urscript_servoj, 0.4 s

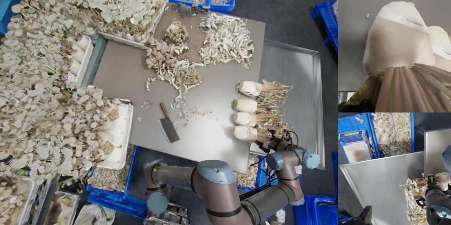R joints 45 -128 110 -94 -70 -41, 370 -358 428, 49 -1 -87, 0 100 -1, 87. L joints 32 -53 77 -110 -67 -342, 569 -160 87, 28 26 -92, 92 19 34, 68. Camera 334 371 1026, 16 8 -98, 38 -92 -1
servoj([0.7880, -2.2287, 1.9117, -1.6326, -1.2259, -0.7111]) # right
rq_move(1) # right
servoj([0.5598, -0.9187, 1.3440, -1.9166, -1.1761, -5.9625]) # left
rq_move(58) # left

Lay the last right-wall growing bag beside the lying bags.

servoj([0.5572, -0.8710, 1.3570, -1.9726, -1.1760, -5.9648]) # left
rq_move(174) # left
